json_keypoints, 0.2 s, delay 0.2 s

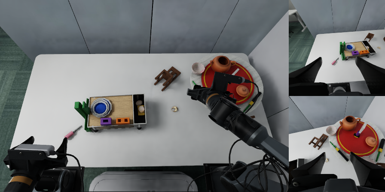R 299 -237 221, 64 -14 -75, -23 -97 -1, 73. L 107 303 266, 84 -2 -54, -5 -100 -4, 100. Camera 2 12 837, 41 -2 -91, -1 -100 1
{"right": {"points": [222.0, -220.0, 311.5, 309.8, -192.1, 221.7, 288.2, -282.4, 220.5]}, "left": {"points": [5.9, 305.3, 330.6, 104.5, 243.2, 264.2, 109.9, 362.8, 268.7]}}

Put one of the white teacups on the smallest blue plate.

{"right": {"points": [185.7, -294.3, 302.3, 277.9, -293.2, 212.6, 232.2, -374.0, 212.6]}, "left": {"points": [5.9, 305.2, 330.7, 104.5, 243.0, 264.3, 110.0, 362.6, 268.6]}}
